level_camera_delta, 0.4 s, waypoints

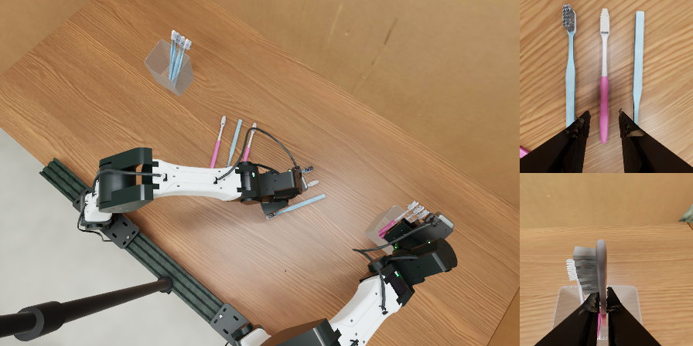R 391 797 81, 54 60 58, 74 -2 -67, 4. L 60 905 176, 33 94 11, 35 -2 -94, 35. Camera 946, 1 97 26, 100 -1 0

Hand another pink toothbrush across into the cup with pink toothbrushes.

R490518500499496504496 L505496501503499497499
